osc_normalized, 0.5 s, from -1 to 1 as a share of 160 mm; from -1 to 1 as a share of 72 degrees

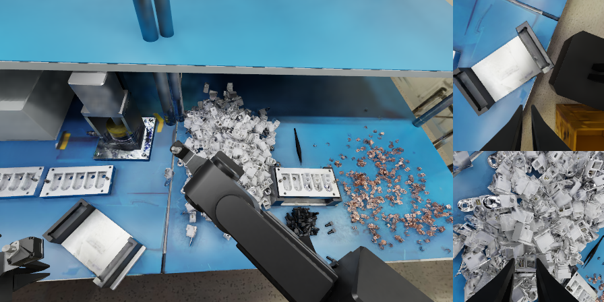R 623 -99 102, 44 -14 -89, 62 -66 41, 23. L 452 205 133, 11 -32 -94, -94 -34 0, 9. Camera 432 -68 553, 50 -10 -86, -7 -99 8

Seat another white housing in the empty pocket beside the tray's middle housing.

[-0.023, 0.020, 0.058, -0.003, 0.000, 0.005, 0.77, 0.000, 0.000, 0.000, 0.000, 0.000, 0.000, 0.82]
